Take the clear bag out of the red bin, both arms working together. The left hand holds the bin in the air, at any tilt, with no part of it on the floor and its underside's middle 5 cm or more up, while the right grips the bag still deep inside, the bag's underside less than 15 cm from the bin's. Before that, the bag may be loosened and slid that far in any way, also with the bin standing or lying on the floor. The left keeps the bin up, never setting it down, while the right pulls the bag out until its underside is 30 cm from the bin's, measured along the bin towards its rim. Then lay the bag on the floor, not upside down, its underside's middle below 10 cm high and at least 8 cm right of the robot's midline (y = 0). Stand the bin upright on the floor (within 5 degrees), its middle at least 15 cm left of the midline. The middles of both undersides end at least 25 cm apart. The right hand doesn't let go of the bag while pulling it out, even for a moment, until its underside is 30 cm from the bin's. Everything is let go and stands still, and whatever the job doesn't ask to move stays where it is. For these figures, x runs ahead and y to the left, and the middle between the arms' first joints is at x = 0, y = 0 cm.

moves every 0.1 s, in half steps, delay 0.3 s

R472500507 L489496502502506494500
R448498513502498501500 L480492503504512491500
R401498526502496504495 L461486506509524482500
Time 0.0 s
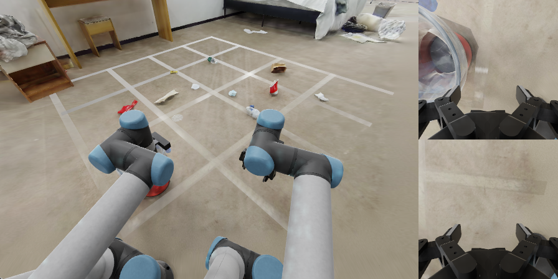C547 R540659349499600501576501435085 L437659351498600500576501435085

R364496536505494506495 L445480507512532474500
R331496543504492508492 L430476507514540468493
R310494548506492509490 L420474508516546465493
R297494551506492509493 L414474508519550462489
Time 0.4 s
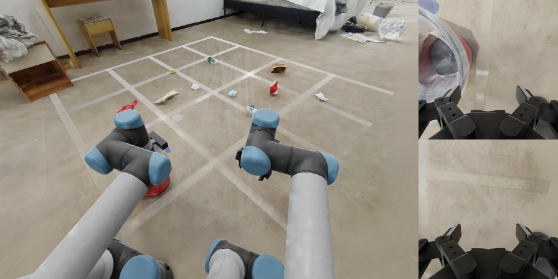C547 R533659351499600501576502435085 L434658351503600502572499430085

R292494552506492509493 L411474509520552460489
R289496552506492509493 L410476510520552460492
R287496551506492509495 L410480510521552458494
R287496551506492509493 L410484510521552458493
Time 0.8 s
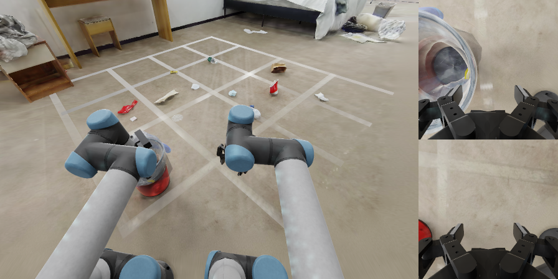C547 R511658357495600504578506438075 L425654352519598506556494418078

R287496551506492509493 L408490509521552458494
R287496551506490509493 L408496509519552457493
R287496551506490509493 L408502509519552457493
R287496551506490509493 L408506509519552457493
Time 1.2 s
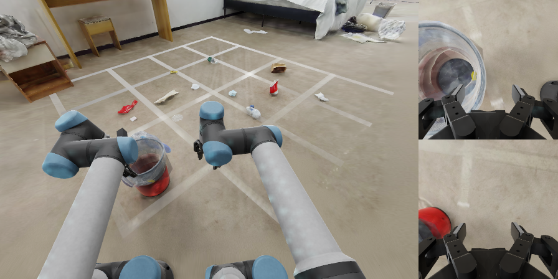C547 R486657364491599506580511441070 L414652354537593508535494407072

R287496551506492509494 L408510509519552457494
R287496551506492509493 L410512508519550457493
R287498551506492509494 L412514507518550459494
R287498551506492509493 L424514505516542465495
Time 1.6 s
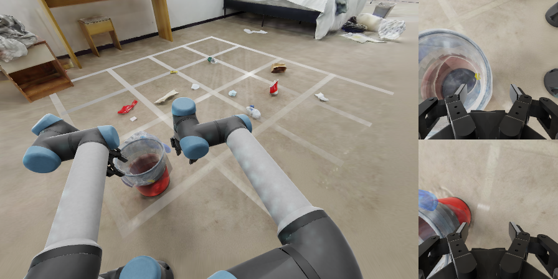C547 R461656370487599509582515444063 L403652355554584504513497401066

R289498550506492509493 L435512504514536468500
R291498549506492509493 L455510504510524477500
R293498548506492509493 L472506501506516485500
R316500543504492508495 L484504501503508492500
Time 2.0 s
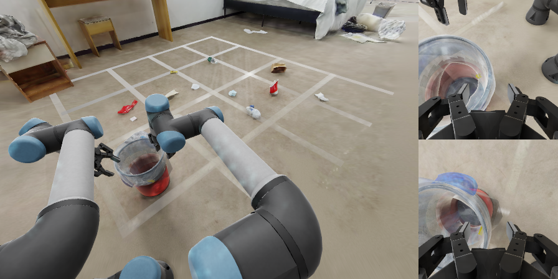C547 R435655377483598511583520448057 L393653356566575498493504400059

R338500537502492507495 L493502500
R386502525501494506500 L497502500
R426504515
R460504507
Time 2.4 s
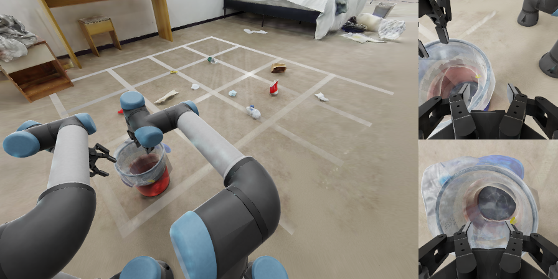C547 R412654383479597513584524451050 L390654356570571496487507401058

R480506503
R490506500
R496506499
R497506498
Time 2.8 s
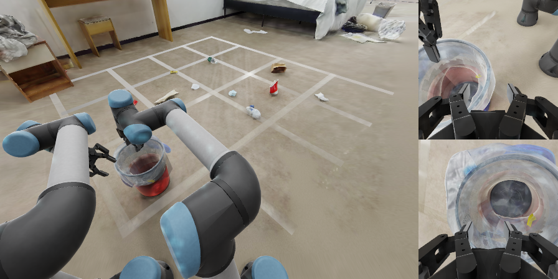C547 R403654385477597513584526452049 L390654356570571496487507401058

R498506499
R500506497
R500504497
hold
hold
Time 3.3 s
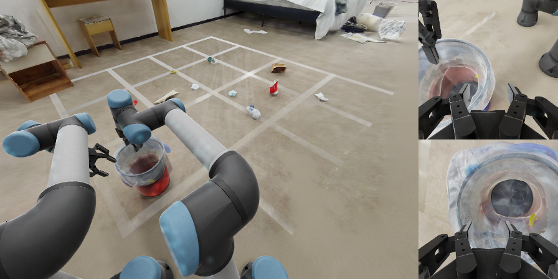C547 R403654385477597513584526452048 L390654356571571495487507401058

hold
R488526506 L499506502
R478548513 L500510503
R464578521 L501518508
R456600525501502498500 L503524510
R453612527 L505534514
R453616527 L506540515
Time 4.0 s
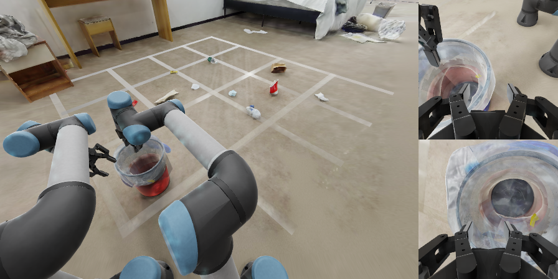C547 R401657386477597512584526452048 L389655356571571496487507401058

R456616525 L511544516
R460614523 L515546514
R471606519 L519544512
R480600513 L522540507
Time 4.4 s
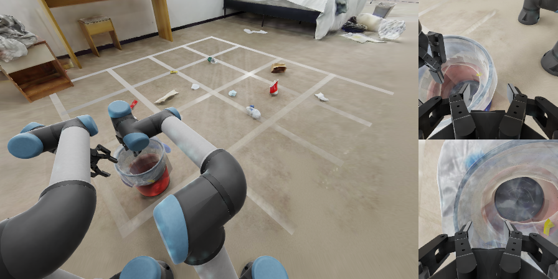C547 R395670389478597513584526452048 L390658358571571496487507401058

R491590506 L524536505
R499582502 L526534502
R504574498 L524530501
R507568498 L526526499
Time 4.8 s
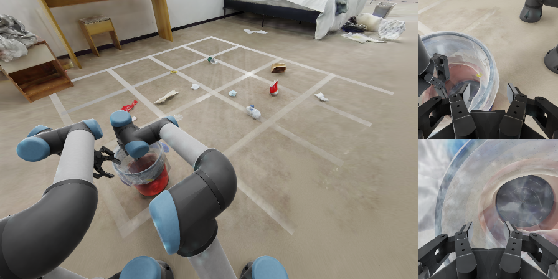C547 R392682391478597513584526452048 L392663359571571496487507401058

R508562496 L524524498
R510558497 L525522496
R511556496 L525522496
R512556497 L525522496
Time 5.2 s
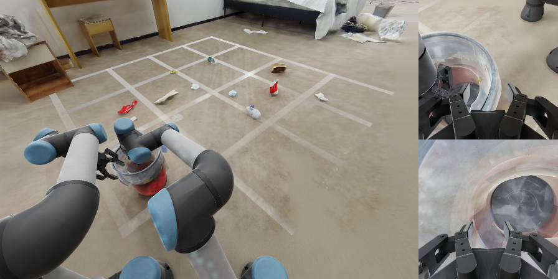C547 R392691391478597513584526452048 L394667359571571496487507401058

R512556497 L524520498
R512556497 L522518497
R511544498 L518514499
R508532499 L514508498
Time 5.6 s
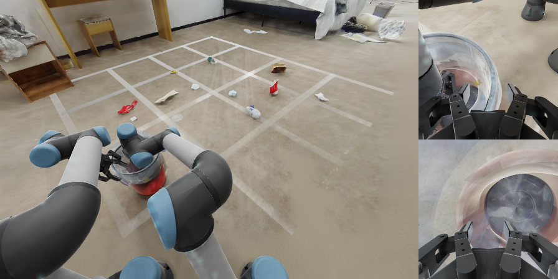C547 R393697390478597513584526452048 L397669359571570496487507401058

R507520500500500500460 L508506499500500500480
R506512502500500500460 L506502499500500500480
R506508502500500500460 L504502498500500500480
R505506504 L504500498
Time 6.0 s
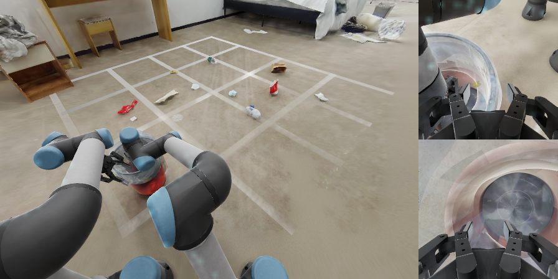C547 R393701390478597513584526452048 L398671359571570496487507401058

R503504502500500500465 L504500498500500500491
R503504502500500500479 L504500498
R503502502500500500491 L504500498
R503502502500500500492
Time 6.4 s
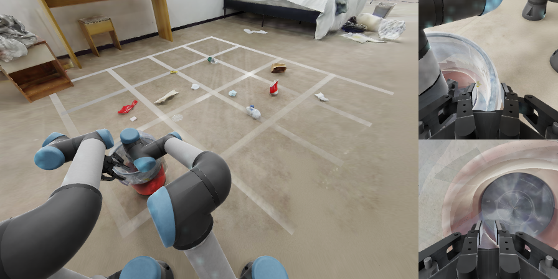C547 R394702390478597513584526452009 L399671359571570496487507401038

R503502502
R503502502
R503502502
hold
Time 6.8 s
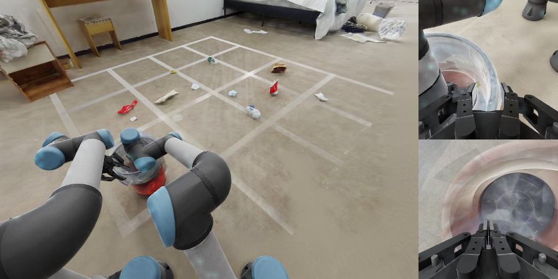C547 R394702390478597513584526452001 L399671359571570496487507401038

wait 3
L499500502500500500462
L499500502500500500462
L499500502500500500462
hold
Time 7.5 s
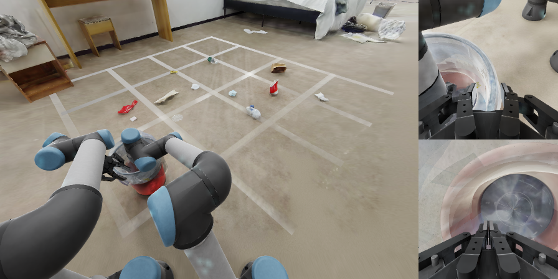C547 R394702390478597513584526452001 L399671359571570496487507401038

L499500502500500500474
L499500502500500500485
L499500502500500500485
L500500500500500500485
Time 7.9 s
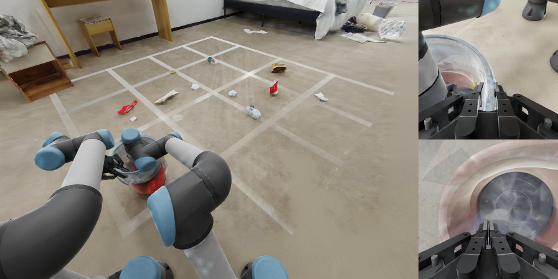C547 R394702390478597513584526452001 L399671359571570496487507401015

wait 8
R500500500500500500539 L498500499500500500540
R500500500500500500539 L498500499500500500540
R500500500500500500539 L498500499500500500540
R500500500500500500539 L500500500500500500540
